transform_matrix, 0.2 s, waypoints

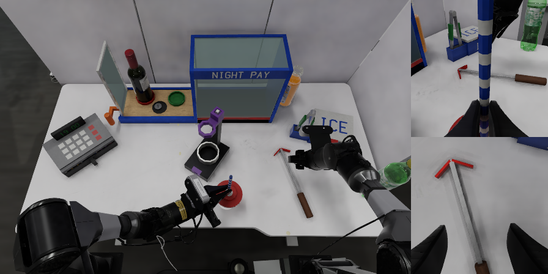R 308 -302 119, 34 1 -94, 0 -100 -1, 52. L 200 -52 154, 47 -85 -25, -87 -49 0, 8. Camera -4 -9 855, 47 2 -88, 2 -100 -1
right matrix: 0.942 0.000 0.336 0.308 -0.003 -1.000 0.010 -0.302 0.336 -0.010 -0.942 0.119; gripper: 0.052
left matrix: 0.125 -0.874 0.469 0.200 -0.222 -0.486 -0.846 -0.052 0.967 0.002 -0.255 0.154; gripper: 0.008

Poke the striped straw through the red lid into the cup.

right matrix: 0.942 0.004 0.337 0.308 0.000 -1.000 0.012 -0.301 0.337 -0.011 -0.942 0.119
left matrix: 0.141 -0.872 0.469 0.200 -0.241 -0.490 -0.838 -0.052 0.960 0.005 -0.280 0.144; gripper: 0.003
